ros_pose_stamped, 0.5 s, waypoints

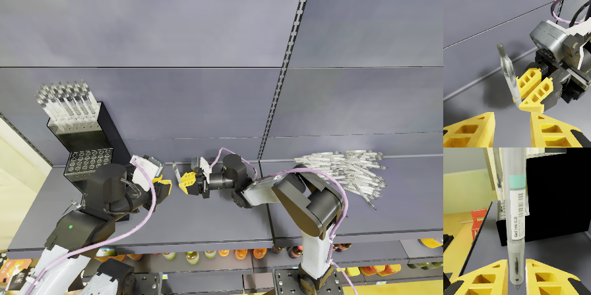R 274 115 160, -1 100 -8, 100 1 -10, 9. L 232 156 251, 71 -50 -49, -57 -82 1, 24. Camera -86 13 805, 62 -4 -78, -3 -100 3
right_pose: {position: {x: 0.2741, y: 0.1146, z: 0.1598}, orientation: {x: -0.541, y: -0.496, z: -0.452, w: 0.507}}
right_gripper: {position: 0.0091}
left_pose: {position: {x: 0.2325, y: 0.1559, z: 0.2511}, orientation: {x: 0.825, y: -0.258, z: 0.479, w: 0.153}}
left_gripper: {position: 0.0244}

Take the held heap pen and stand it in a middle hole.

right_pose: {position: {x: 0.2687, y: 0.1209, z: 0.1856}, orientation: {x: -0.495, y: -0.508, z: -0.487, w: 0.509}}
right_gripper: {position: 0.0000}
